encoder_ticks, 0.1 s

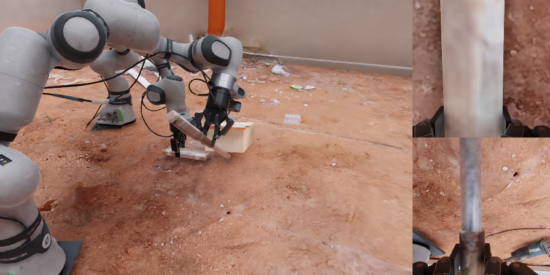R joints 63 38 -32 -79 -1 79 -36, 474 -183 245, -25 -55 -80, 92 -40 -2, 31. L joints -60 23 12 -138 -22 163 -13, 351 108 20, 3 -8 -100, -28 -96 7, 66. Camera 448 -923 676, 2 87 -49, 100 -3 0
2760,2477,1682,1155,2035,2952,1633,31,1362,2311,2180,483,1798,3907,1901,66

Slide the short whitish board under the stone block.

2760,2479,1683,1162,2036,2953,1635,0,1355,2329,2193,495,1813,3945,1892,28
